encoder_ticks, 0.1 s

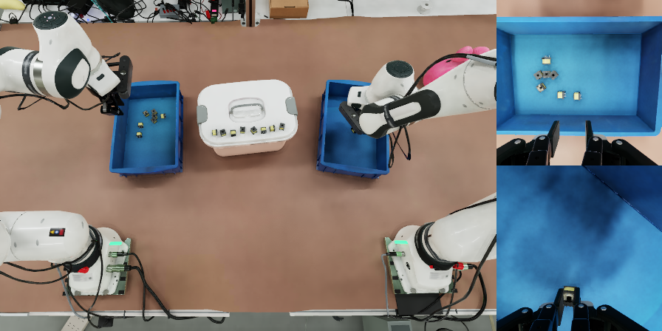R joints 8 14 9 -146 -5 160 -98, 433 -384 28, 0 0 -100, 86 50 0, 15. L joints 0 -16 -12 -146 -4 130 77, 418 439 212, -1 0 -100, -100 -6 1, 34. Camera -87 23 1040, 35 0 -94, 0 -100 -1
2139,2203,2153,391,1993,3867,937,15,2043,1864,1906,385,2006,3532,2927,34

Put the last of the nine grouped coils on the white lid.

2140,2135,2173,392,2024,3797,940,0,2043,1864,1906,385,2006,3532,2927,33
